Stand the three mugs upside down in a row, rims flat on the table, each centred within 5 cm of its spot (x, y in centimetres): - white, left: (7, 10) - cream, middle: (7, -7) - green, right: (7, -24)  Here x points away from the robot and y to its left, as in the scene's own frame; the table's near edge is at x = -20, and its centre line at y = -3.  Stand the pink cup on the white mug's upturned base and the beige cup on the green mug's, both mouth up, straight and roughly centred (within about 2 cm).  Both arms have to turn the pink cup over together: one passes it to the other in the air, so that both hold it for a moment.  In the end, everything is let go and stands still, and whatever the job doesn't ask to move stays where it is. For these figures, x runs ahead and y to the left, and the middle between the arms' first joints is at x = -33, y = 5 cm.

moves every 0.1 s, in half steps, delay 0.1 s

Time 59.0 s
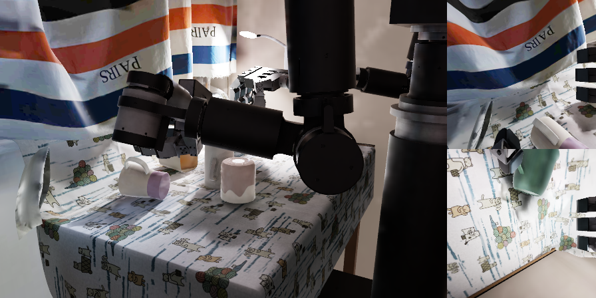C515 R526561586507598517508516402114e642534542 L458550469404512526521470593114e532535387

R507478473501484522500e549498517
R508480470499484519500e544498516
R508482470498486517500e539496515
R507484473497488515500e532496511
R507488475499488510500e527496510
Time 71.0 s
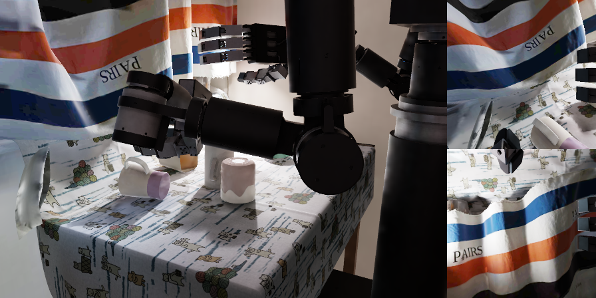C515 R505520550443527578571564530114e635535556 L458550469404512526521470593114e532535387

R456544472503490489500e454498513
R438562464505488485500e437494518
R428574463508486482500e421488523
R426580472510486478500e414482527
R427584487512488477500e410476529
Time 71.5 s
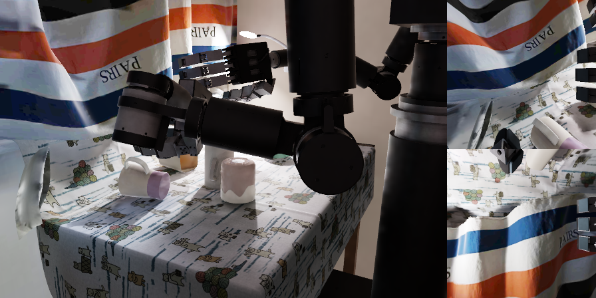C515 R491536542440532573576552540114e622533560 L458550469404512526521470593114e532535387

R433578504515492478500e415470529
R441570518517494478500e422468529
R453556530515498482500e433468525
R468542532511500487500e454476517
R480522521507500492500e472484512
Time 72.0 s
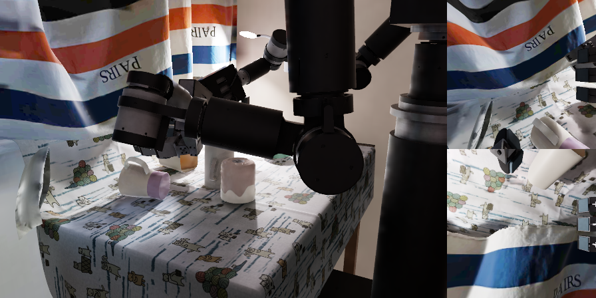C515 R476555545442535574581530550114e603526567 L458550469404512526521470593114e532535387

R492506507e487492505
hold
hold
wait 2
R497512502
R494524501
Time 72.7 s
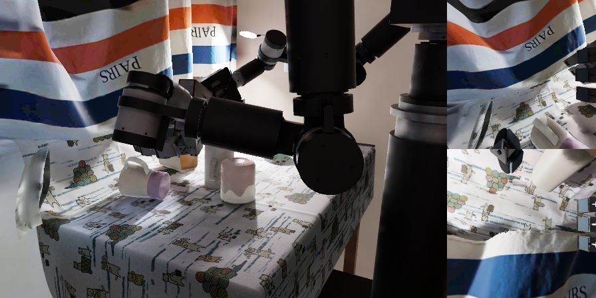C515 R474557546443535574582527550114e600525568 L458550469404512526521470593114e532535387

R496528500
R495526499
R493528500
R495522499500502500500
R495520499
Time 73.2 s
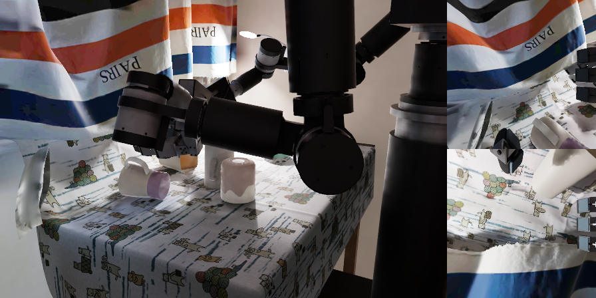C515 R473565548444535575583526550114e599524567 L458550469404512526521470593114e532535387

R495526499
R495528499
R493526500
R493526500500502500500
R495522499
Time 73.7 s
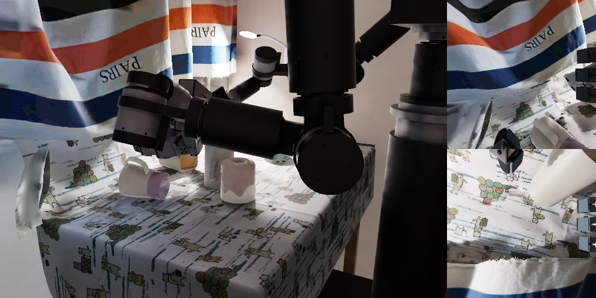C515 R471571548444534576583526549114e597523566 L458550469404512526521470593114e532535387

R496524498
R495526499
R493526500499502498500
R493526500
R492526498
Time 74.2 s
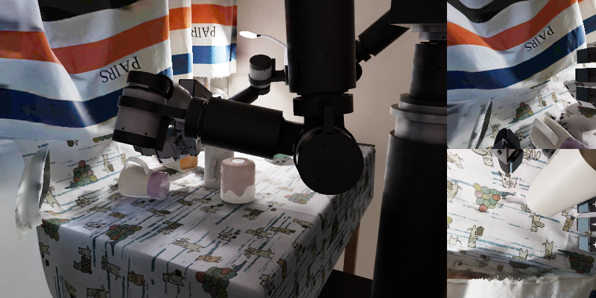C515 R470578548445535576584526548114e594522564 L458550469404512526521470593114e532535387

R495522499
R488508491498502501460
R479500484498502501460
R476498482500500500505
R486498487500500500473
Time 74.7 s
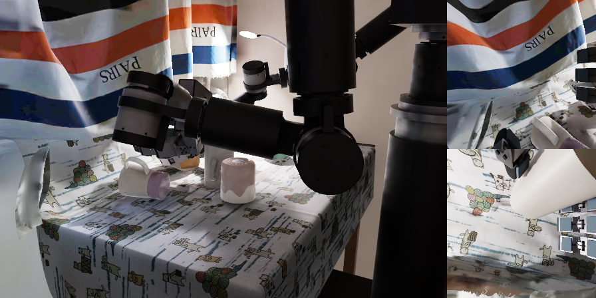C515 R467582546446535577584526547074e590519561 L458550469404512526521470593114e532535387

R495498496500500500478
hold
hold
hold
hold
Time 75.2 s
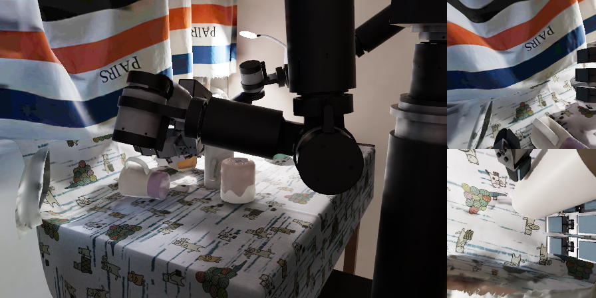C515 R465582545446535577584526547049e588518560 L458550469404512526521470593114e532535387

hold
R500478500
R500456500
R513444499
R530442499
R537444499
R536444502
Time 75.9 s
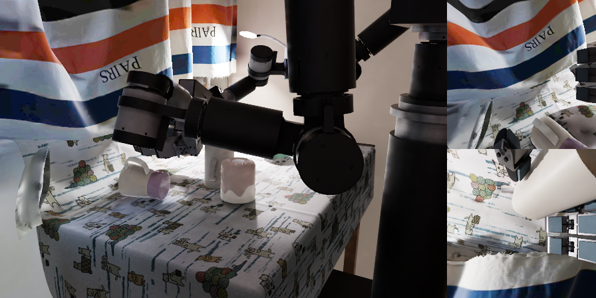C515 R469568543446536576584527547049e595522562 L458550469404512526521470593114e532535387

R529460502497510511500
R523472503492522523500
R524480498492526526500
R524482498492526526500
R521478497490524527500
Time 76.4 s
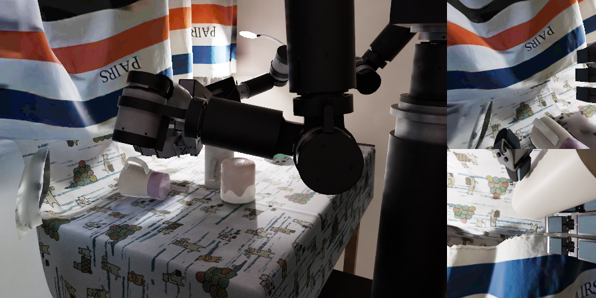C515 R476560544453531583585541533049e609530560 L458550469404512526521470593114e532535387

R522478499489526525500
R515490498494516513500
R503498498
hold
hold
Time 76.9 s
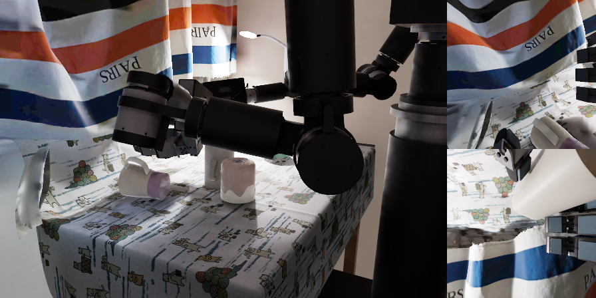C515 R479556544460529587582554519049e618533554 L458550469404512526521470593114e532535387

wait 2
R504500500496502500500e505502501
R518498499482508501500e518504494
R533498497464518502500e536508482
R549500501449526504500e553510472
R566496506439534506500e566508462
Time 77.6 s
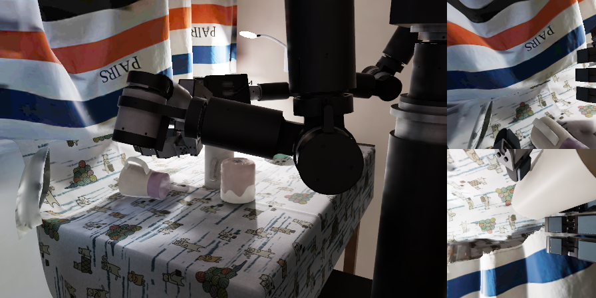C515 R484555543468545583582557501049e623534551 L458550469404512526521470593114e532535387

R581500513424540505500e579506457
R591498526421546507500e586500452
R602500536415550510500e591492449
R611496551418554515500e595486449
R613496564426556515500e591478454
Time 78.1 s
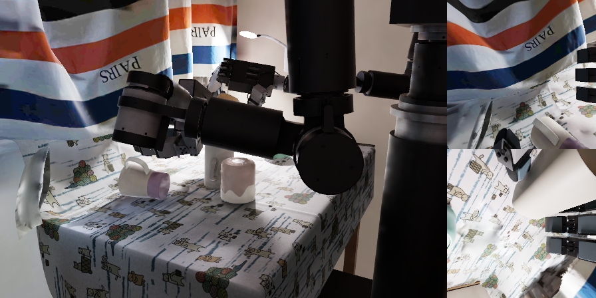C515 R507554549488591540563538432049e644534540 L458550469404512526521470593114e532535387

R619498570430556515500e588472456
R616498569438554517500e579470461
R612496569448552518500e570468466
R595496560461544516500e556470472
R574498547474532511500e542476480
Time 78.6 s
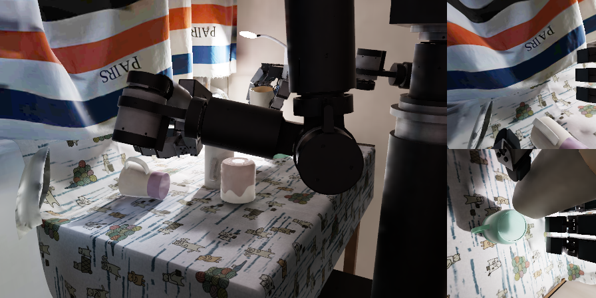C515 R536552567478597491517495402049e664527530 L458550469404512526521470593114e532535387

R546498527485518506500e525484488
R519500510495506503500e511494496
R503502501
hold
hold
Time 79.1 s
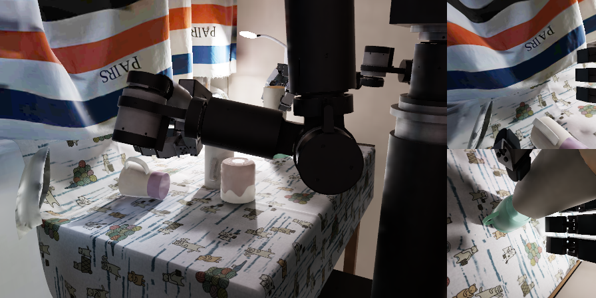C515 R545552572472595484506486401049e669524528 L458550469404512526521470593114e532535387

hold
R502512499
R502524499
R499528498
R500526500
R500528500
R501518502
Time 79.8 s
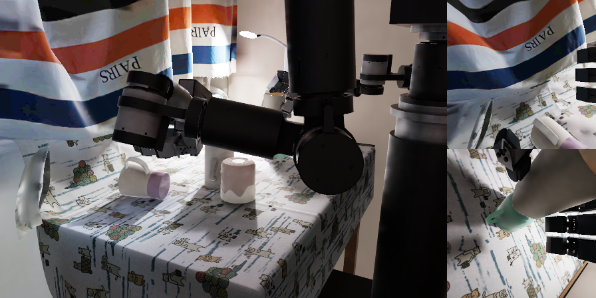C515 R545558572472595484506485401049e669525530 L458550469404512526521470593114e532535387

R501510502
R500510500
R500506500500500500529
R500500500500500500529
R500500500500500500508
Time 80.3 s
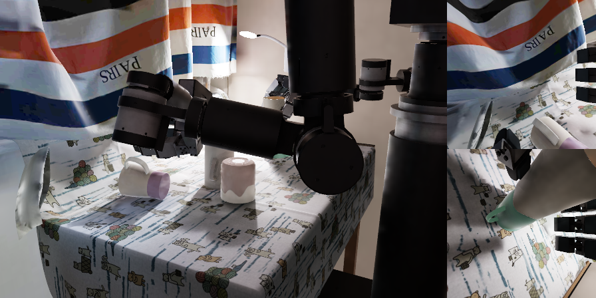C515 R545561572472595484506485401073e669526531 L458550469404512526521470593114e532535387

hold
hold
hold
hold
R503500489500500500539
R508498477500500500539
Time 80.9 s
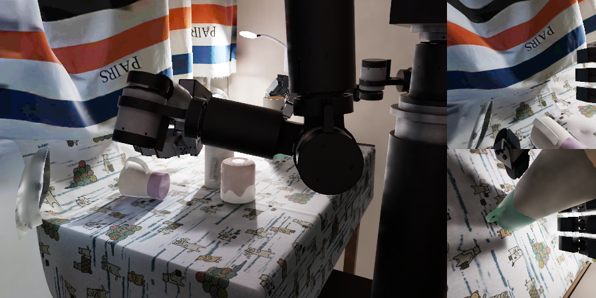C515 R545561571472595484506485401090e669526531 L458550469404512526521470593114e532535387

R510498473500500500512
R505500485
hold
R502460503
R507422508
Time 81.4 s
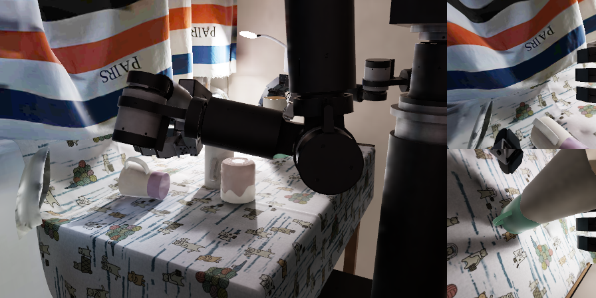C515 R546559568472595484506486401114e670525529 L458550469404512526521470593114e532535387

R508408509
R507412508
R504450502
R501488497
hold
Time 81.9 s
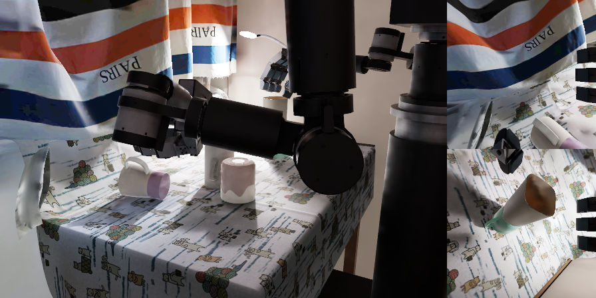C515 R547540570471595485507486401114e672520521 L458550469404512526521470593114e532535387

hold
hold
L496510505
L492522507
L492528507
L492526507
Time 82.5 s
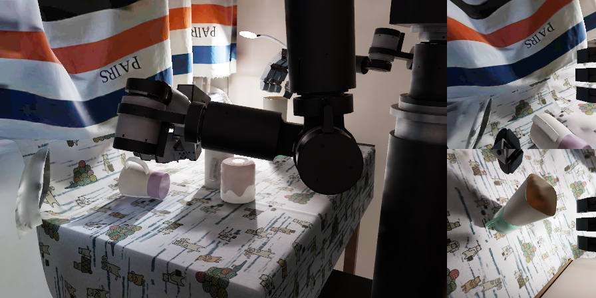C515 R547540570471595485507486401114e672520521 L457553469404513526521470593114e532535387

L491526508
L491524508
L492526507
L493522504
L491522505
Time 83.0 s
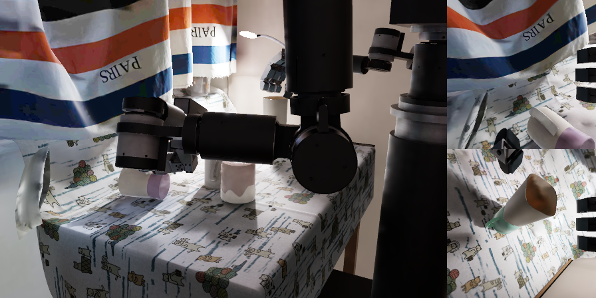C515 R547540570471595485507486401114e672520521 L455560471404513525521470593114e531535387

L491524508
L491526508500502500500
L492526507
L492526507
L491526508
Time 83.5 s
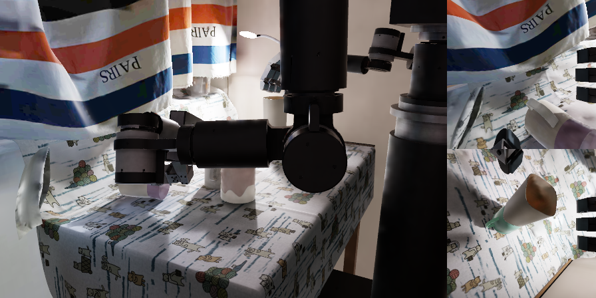C515 R547540570471595485507486401114e672520521 L453566473404513526522470593114e528535388

L491524508
L492520507
L492522507
L492524507
L492526507
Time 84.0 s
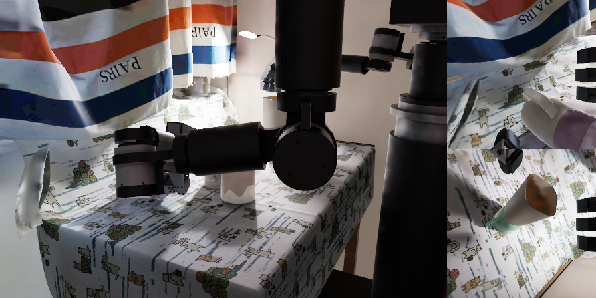C515 R547540570471595485507486401114e672520521 L451572475404513526522470593114e526534389

L491526508
L490526506
L490524506
L491524508
L492520507
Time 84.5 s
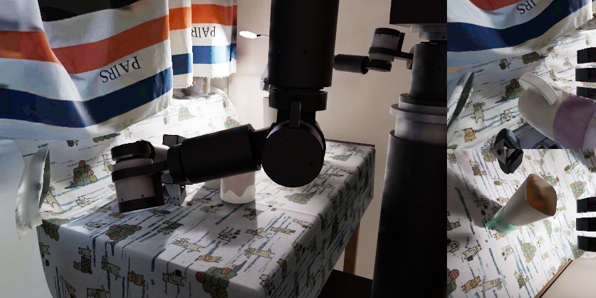C515 R547540570471595485507486401114e672520521 L449579477404513526522470593114e523534391

L499510514500502500462
L505502525500502500462
L505500525500500500507
L504500511500500500475
L501500502500500500478
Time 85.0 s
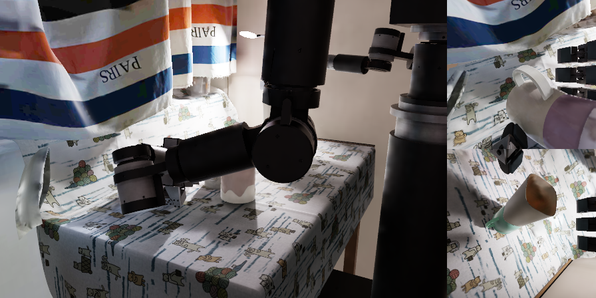C515 R547540570471595485507486401114e672520521 L449581481405513527522470593065e521533393

hold
hold
hold
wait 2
L500464500
L500430500
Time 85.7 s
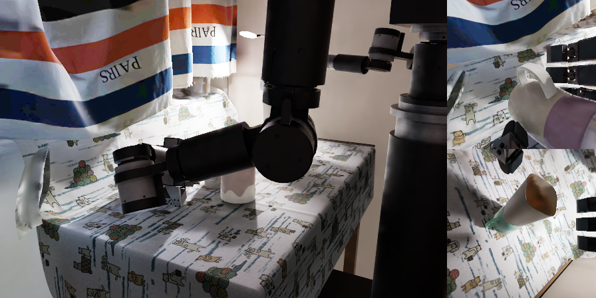C515 R547540570471595485507486401114e672520521 L449580481405513527522470593053e522533393

L499416503
L501418502
L511422519507496500500
L520428539517490502500
L524428546521488500500
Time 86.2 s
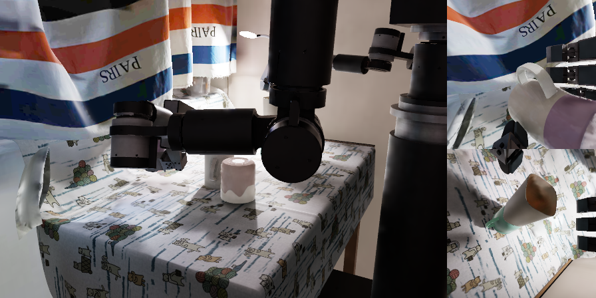C515 R547540570471595485507486401114e672520521 L450559484404512525520466592053e525532396

L526428545521490500500
L527428547519490501500
L527430547519488501500
L515458526512494500500
L504490507
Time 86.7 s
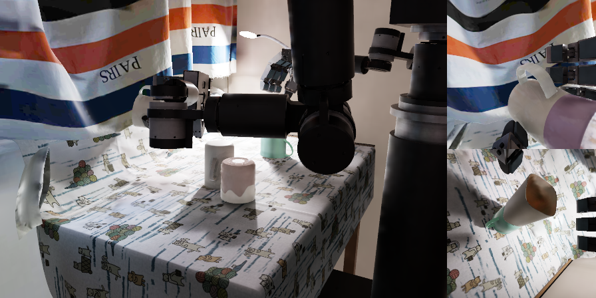C515 R547540570471595485507486401114e672520521 L457541496402508518512451586053e538530404

hold
hold
hold
L503498505502498496500e503500501
L511492523511498487500e504498502
L522488545519496473500e500496504
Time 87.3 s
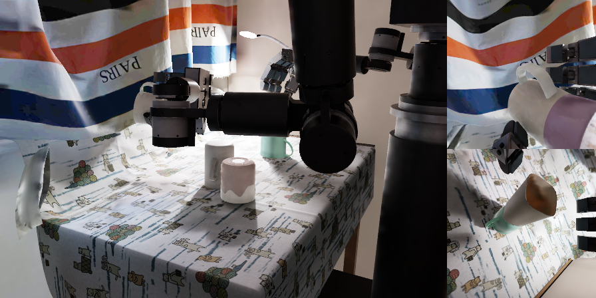C515 R547540570471595485507486401114e672520521 L457540497402510517509449585053e539529404

L535488565524496458500e501496506
L547494577527496447500e501496506
L561504585526496434500e501494506
L574520584520496423500e501494506
L590540584515498415500e501494506
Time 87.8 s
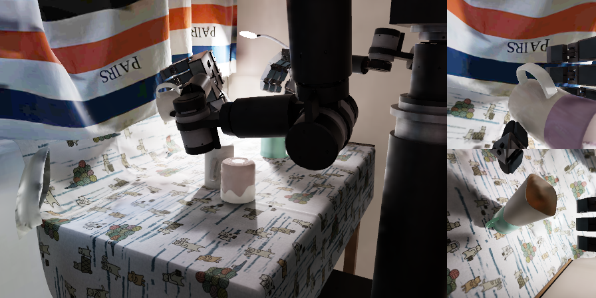C515 R547540570471595485507486401114e672520521 L470541516417552519476435572053e539528405

L604560576508500410500e500494507
L616574564498500409500e500494504
L619584546490500415500e499496503
L623592533484500421500e499496503
L616588516480500430500e498496501
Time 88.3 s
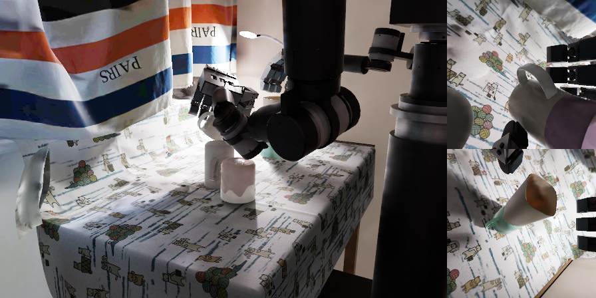C515 R547540570471595485507486401114e672520521 L500560532481596518435474571053e539527407

L600576504481500444500e498498501
L573558499483500459500e498498501
L543534498490500476500e498498501
L515514498498500492500e500500500
hold
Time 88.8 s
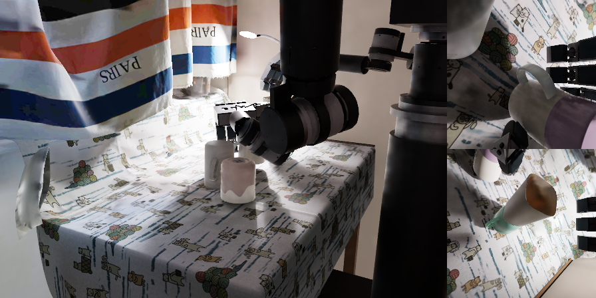C515 R547540570471595485507486401114e672520521 L519576533520598504431511572053e539526407

hold
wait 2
L500512500
L500524500
L500528500
L500524500
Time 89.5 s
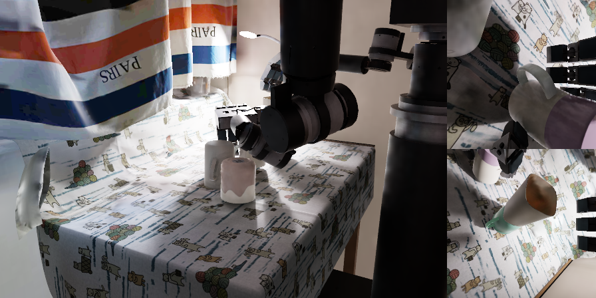C515 R547540570471595485507486401114e672520521 L520579533519598505432510572053e539526408

L500524500
L500516500
L501510502
L500510500
L500508500500500500529
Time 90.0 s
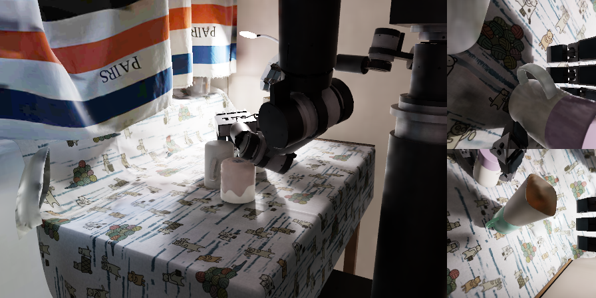C515 R547540570471595485507486401114e672520521 L520583534520598506432510573053e538524412

L500502500500500500529
L500500500500500500509
hold
hold
hold
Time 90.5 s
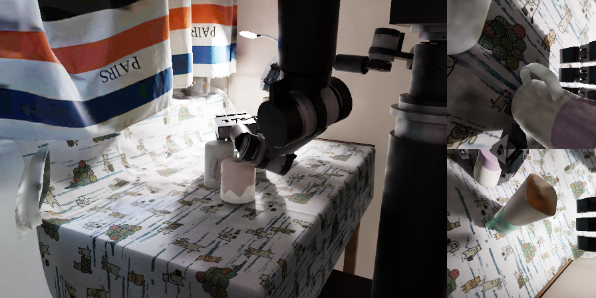C515 R547540570471595485507486401114e672520521 L520584534520598505432510573081e538524412

hold
L505500488500500500534
L510500478500500500534
L512502477500500500511
L509502488
L502502496
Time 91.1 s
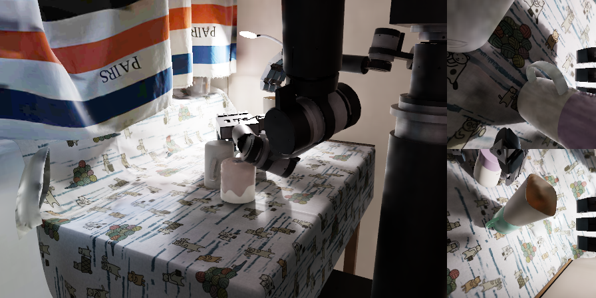C515 R547540570471595485507486401114e672520521 L521584530520598506432510572114e540526408

L505460501
L511416507
L513402506e485516458
L512404505e466516462
L507448500
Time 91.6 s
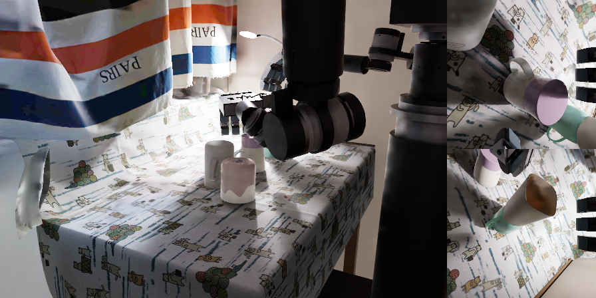C515 R547540570471595485507486401114e672520521 L524567532521598506432510572114e540529401

L500490500
hold
hold
hold
hold
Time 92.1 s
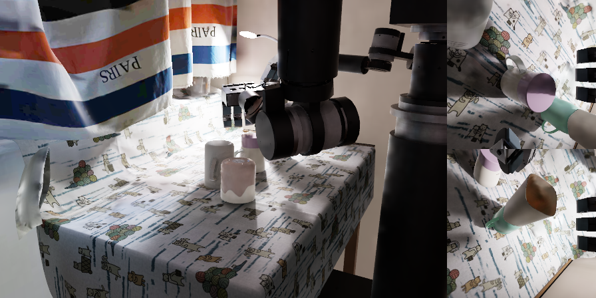C515 R547540570471595485507486401114e672520521 L525562532520598506432510573114e537530398

L492498493501502506500e493504492
L469492474504506523500e481510472
L447486448508512546500e470518444
L437480423511522567500e455522419
L447478401509532583500e443518399
L465478384505540592500e437510384
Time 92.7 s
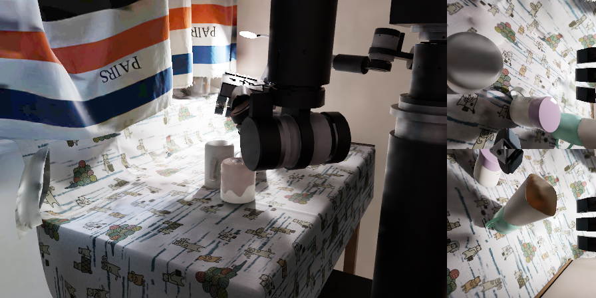C515 R547540570471595485507486401114e672520521 L513558519481597513444479580114e530533386

L488486373501550597500e432498380
L508498366495556598500e431486381
L521510365490558594500e430474388
L524518370486556584500e437466403
L521522386484550572500e445466421
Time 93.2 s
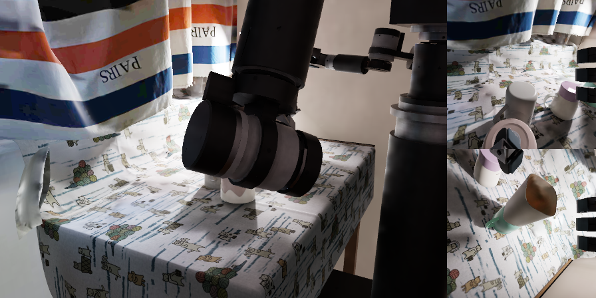C515 R547540570471595485507486401114e672520521 L513556486424553538518461590114e513531357

L515520410487538554500e458470444
L507514445492524530500e475480466
L501506478495508512500e491492489
L500502496
hold
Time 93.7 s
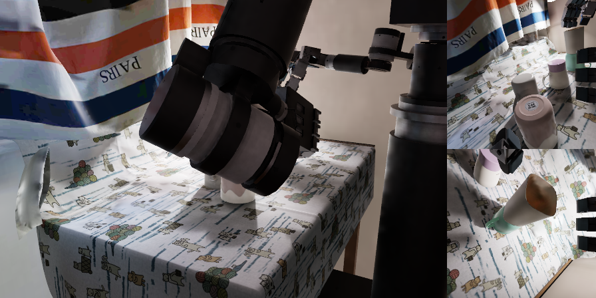C515 R547540570471595485507486401114e672520521 L516559470421530553549480585114e505525346

hold
hold
L494508506
L487516510
L484520512
L482518513
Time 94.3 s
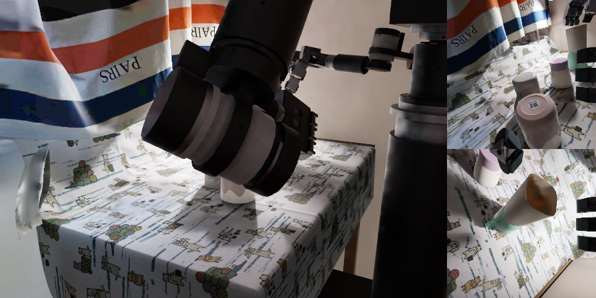C515 R547540570471595485507486401114e672520521 L514561471420530553549480585114e505526347

L482518513
L484518512
L484520512
L489514509
L489512509
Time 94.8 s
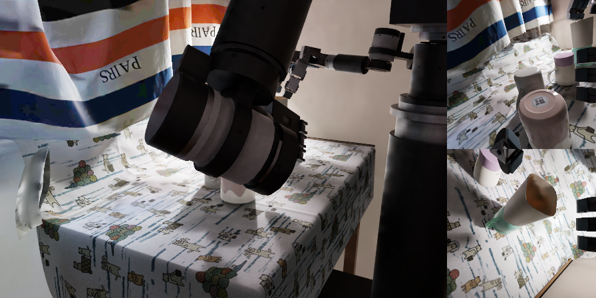C515 R547540570471595485507486401114e672520521 L509566474420530553549480585114e505527350

L485516511
L484518512
L484518512
L484520512
L484520512
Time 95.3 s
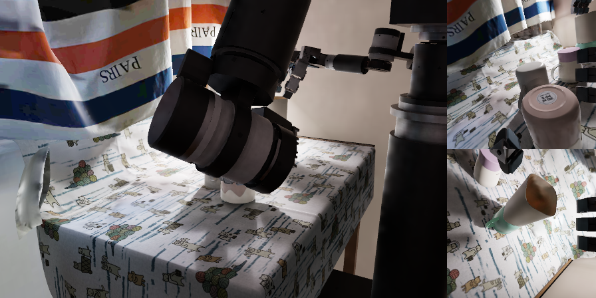C515 R547540570471595485507486401114e672520521 L505571477420530553549480585114e506528353

L484518512
L489512509
L504506514500500500472
L515502521500500500472
L508500514500500500505
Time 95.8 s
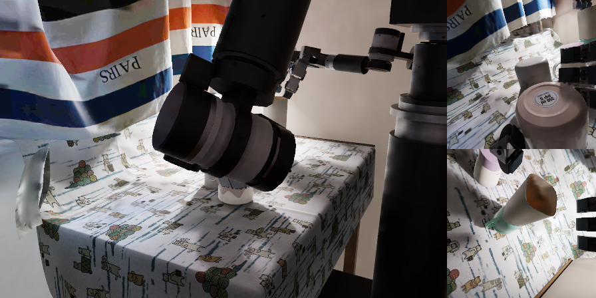C515 R547540570471595485507486401114e672520521 L504574480421530553549480585085e506529357

L502500503500500500475
L500500500500500500478
hold
hold
hold
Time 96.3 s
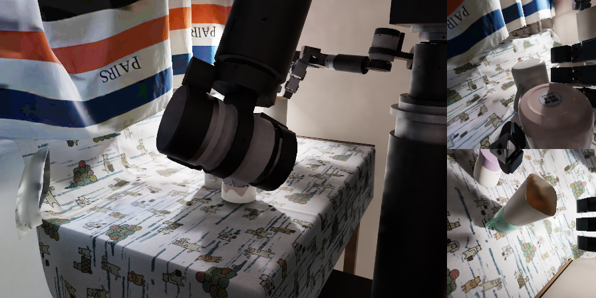C515 R547540570471595485507486401114e672520521 L505574482421530553549480585063e506529358

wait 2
L500478500
L500456500
L514434485
L529420467
L533416462
